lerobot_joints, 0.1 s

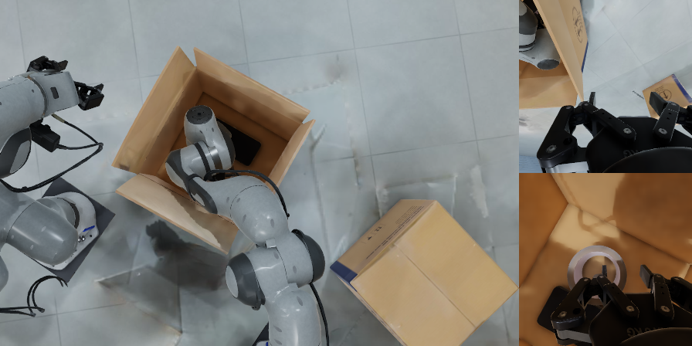R joints 39 65 20 -81 -12 120 28, 317 132 74, -35 -21 -91, -52 85 0, 58. L joints 3 -64 8 -161 6 125 7, 345 430 589, 47 2 -88, -1 100 2, 88. Camera 317 3 1751, 6 -1 -100, 56 -83 4
{"right_j1.pos": 38.7, "right_j2.pos": 64.7, "right_j3.pos": 19.6, "right_j4.pos": -81.3, "right_j5.pos": -11.8, "right_j6.pos": 120.2, "right_j7.pos": 28.5, "right_grip.pos": 66, "left_j1.pos": 2.7, "left_j2.pos": -64.0, "left_j3.pos": 8.4, "left_j4.pos": -161.1, "left_j5.pos": 5.7, "left_j6.pos": 125.2, "left_j7.pos": 6.8, "left_grip.pos": 100}

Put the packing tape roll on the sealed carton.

{"right_j1.pos": 39.2, "right_j2.pos": 66.1, "right_j3.pos": 19.3, "right_j4.pos": -79.6, "right_j5.pos": -12.0, "right_j6.pos": 120.1, "right_j7.pos": 28.4, "right_grip.pos": 67, "left_j1.pos": 2.7, "left_j2.pos": -64.0, "left_j3.pos": 8.4, "left_j4.pos": -161.1, "left_j5.pos": 5.7, "left_j6.pos": 125.2, "left_j7.pos": 6.8, "left_grip.pos": 100}
